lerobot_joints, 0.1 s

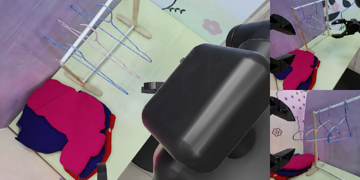R joints 53 -28 20 -115 -85 -2 41, 195 -71 254, 81 58 8, 9 0 -100, 87. L joints 103 19 60 -155 -71 -35 14, 138 246 356, 62 -52 -59, -26 57 -78, 62. Camera 127 76 1012, 11 -16 -98, -82 -58 0
{"right_j1.pos": 52.8, "right_j2.pos": -28.0, "right_j3.pos": 19.6, "right_j4.pos": -115.3, "right_j5.pos": -84.7, "right_j6.pos": -1.8, "right_j7.pos": 41.2, "right_grip.pos": 83, "left_j1.pos": 102.6, "left_j2.pos": 19.2, "left_j3.pos": 60.2, "left_j4.pos": -154.5, "left_j5.pos": -70.8, "left_j6.pos": -34.6, "left_j7.pos": 13.5, "left_grip.pos": 59}

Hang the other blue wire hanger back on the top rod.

{"done": true}
